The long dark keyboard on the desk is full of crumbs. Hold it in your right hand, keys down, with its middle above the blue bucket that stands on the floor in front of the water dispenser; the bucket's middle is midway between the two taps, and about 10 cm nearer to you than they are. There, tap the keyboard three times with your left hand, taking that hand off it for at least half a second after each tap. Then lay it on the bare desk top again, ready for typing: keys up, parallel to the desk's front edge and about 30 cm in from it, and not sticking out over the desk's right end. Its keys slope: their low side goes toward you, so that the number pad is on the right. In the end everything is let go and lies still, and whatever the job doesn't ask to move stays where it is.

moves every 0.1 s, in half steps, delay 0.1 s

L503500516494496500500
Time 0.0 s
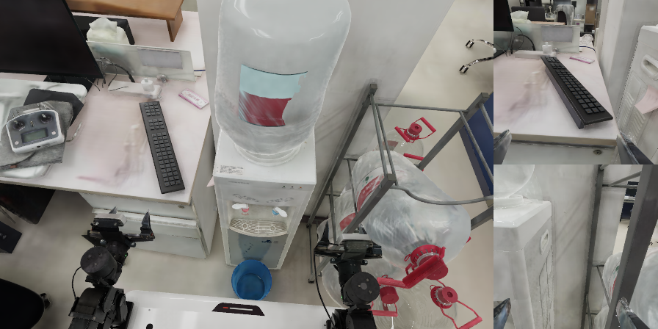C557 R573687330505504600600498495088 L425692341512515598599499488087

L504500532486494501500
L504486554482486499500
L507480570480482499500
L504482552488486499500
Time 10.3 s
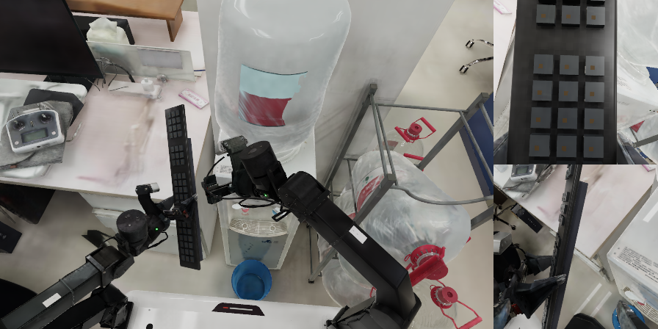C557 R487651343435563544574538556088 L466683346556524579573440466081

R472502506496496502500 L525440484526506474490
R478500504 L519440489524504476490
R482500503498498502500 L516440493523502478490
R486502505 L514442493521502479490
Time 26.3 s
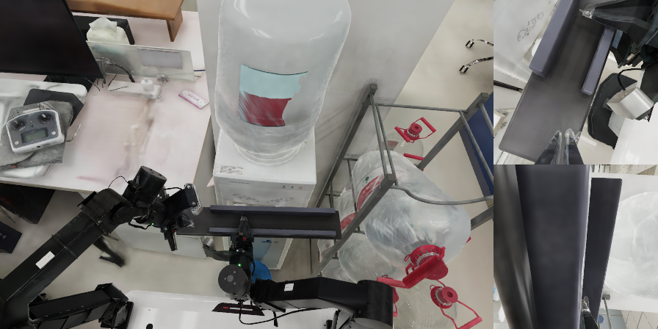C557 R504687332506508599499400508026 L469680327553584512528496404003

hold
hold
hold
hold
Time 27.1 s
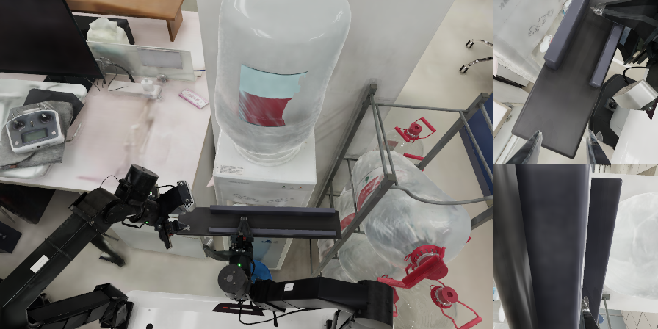C557 R504687332506509599499400509026 L463677328553584516534496406048

R496492496485500519490 L440474496499492492540
R494490496480502525490 L440474496497492490524
R494492494474502530490 L442474496497490486508
R498496494474504530490 L444474496497490484500
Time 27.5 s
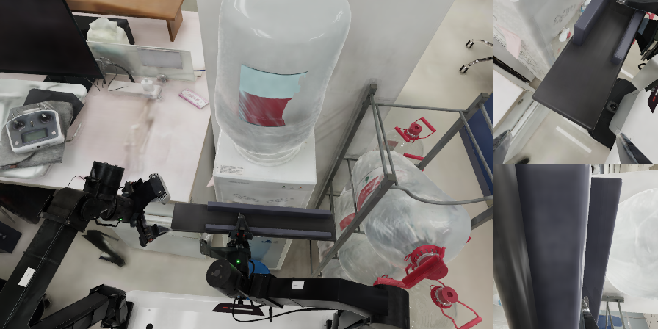C557 R501684332503521598515403521026 L450672330555581521544494410087

R502492494474506532490 L454476497495490480500
R502486498476508532490 L464478496495490480500
R502480502476508532490 L474482496494490478500
R500478504478508532490 L480482497494490476500
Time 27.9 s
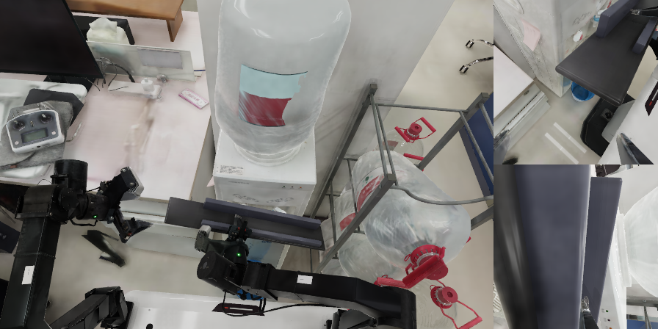C557 R499682331497540592535414538026 L440668330560576525552486416087

R496478504478508532490 L488484499494492476500
R494478506478508532490 L494486498496492476500
R493478509478508532490 L500488498496490476500
R491476511478508532490 L504490498494488474500
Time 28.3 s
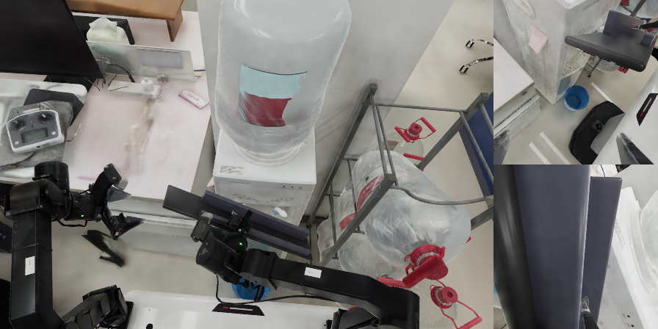C557 R496679332489554584552431551026 L437667331567569528557477421087

R487476511476508532490 L508492497494488474500
R485476513476508534490 L510492497494488472500
R481478515476508534490 L514492499494488472500
R479480515476506532490 L516494499494488472500
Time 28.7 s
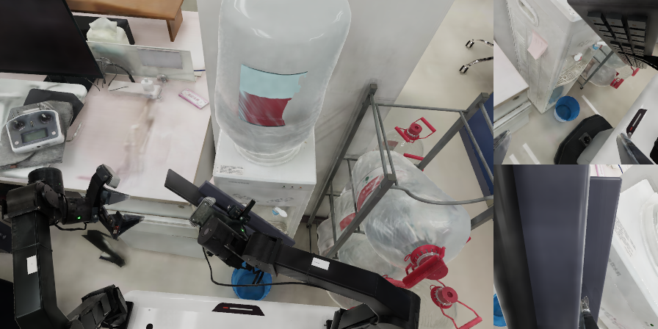C557 R493675334479564574566453559026 L438666330573560531559466427087

R475478518476506534490 L520494499494488474500
R471478520474506536490 L522494498494486474500
R467478522474506536490 L526496500494486472500
R465478522474504536490 L528496500494488472500
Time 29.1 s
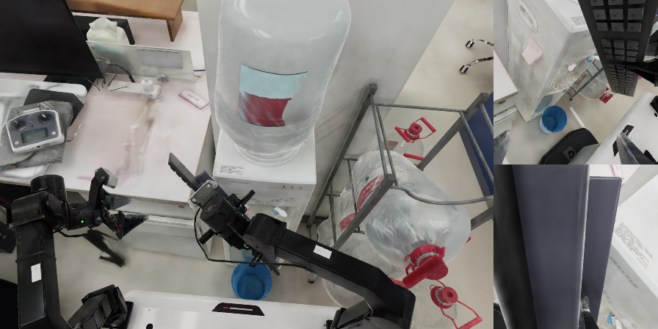C557 R488672338467570564574478563026 L441667330578552536560456434087

R462476525475504538490 L532498502494488472500
R458474527475504538490 L534498502494488472500
R454472527473504540490 L538498503494488472500
R452470529473504540490 L540500503494488472500
